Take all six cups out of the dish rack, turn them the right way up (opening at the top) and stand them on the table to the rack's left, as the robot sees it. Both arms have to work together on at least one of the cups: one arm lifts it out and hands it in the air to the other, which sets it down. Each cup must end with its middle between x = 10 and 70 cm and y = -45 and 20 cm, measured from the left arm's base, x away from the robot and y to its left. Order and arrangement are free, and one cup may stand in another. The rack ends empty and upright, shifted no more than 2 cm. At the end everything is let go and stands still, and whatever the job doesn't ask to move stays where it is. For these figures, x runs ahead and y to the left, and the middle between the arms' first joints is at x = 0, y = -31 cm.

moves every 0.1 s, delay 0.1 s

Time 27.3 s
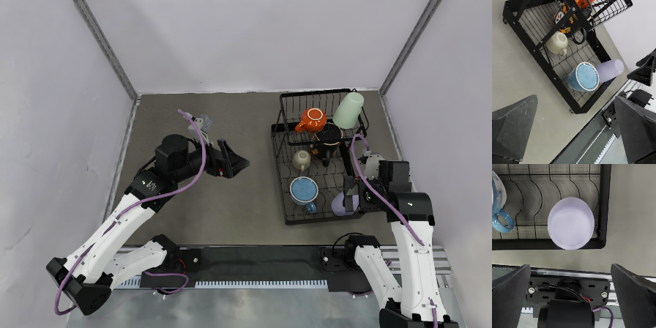C561 R580698326495586551600501509086 L489664346574531560565443449086

hold
hold
R498507505500502500500
R497513510500503501500
R497519514500503501500
R496521516500504501500
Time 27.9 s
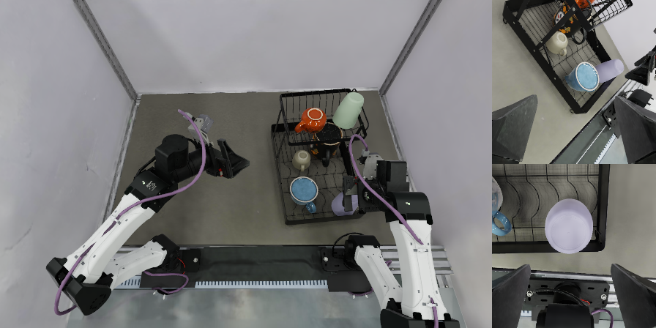C561 R581699327496586551600500508086 L489664346574531560565443449086

R497520517501505501500
R497519518502505501500
R498512514503504502500
R498510514503504502500
R498509512503503502500
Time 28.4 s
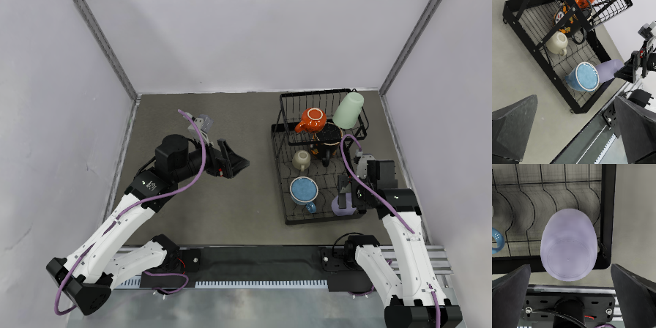C561 R580708331498587550600500505086 L489664346574531560565443449086

R498511511502503501500
R498509508501503501500
R498507508501503501500
R498506507
R498507506
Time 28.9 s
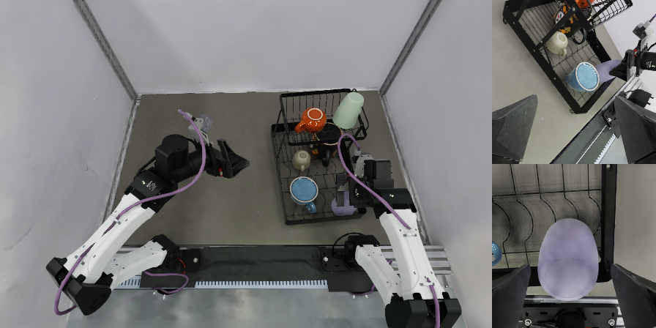C561 R580712334498586551600500504086 L489664346574531560565443449086

R498509505
R498508505
R498506504
R498502503
R498500502
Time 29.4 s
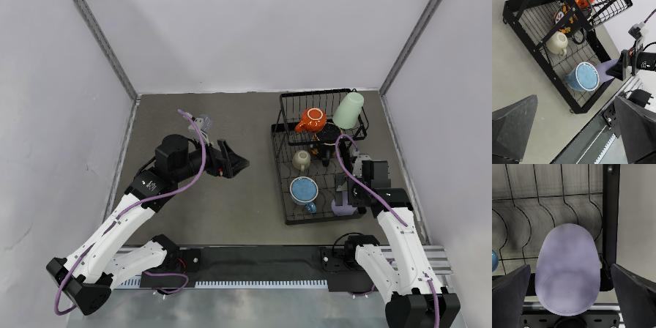C561 R580715336499586551600500503086 L489664346574531560565443449086

R498500501
hold
hold
hold
hold
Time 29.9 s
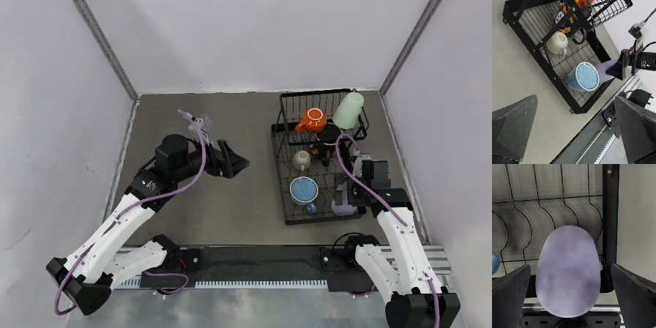C561 R580715336499585552600500503086 L489664346574531560565443449086

hold
hold
hold
hold
R500500500499500500460 L500500500500500500460
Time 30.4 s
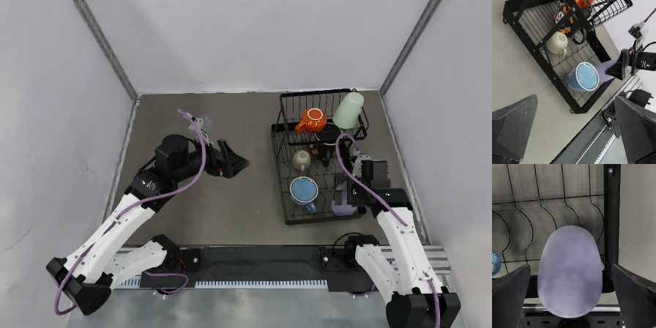C561 R580715336498586552600501502086 L489664346574531560565443449086

R500500500499500500460 L500500500500500500460
R500500500499500500460 L500500500500500500465
R500500500500500500460 L500500500500500500493
R500500500500500500460
R500500500500500500460
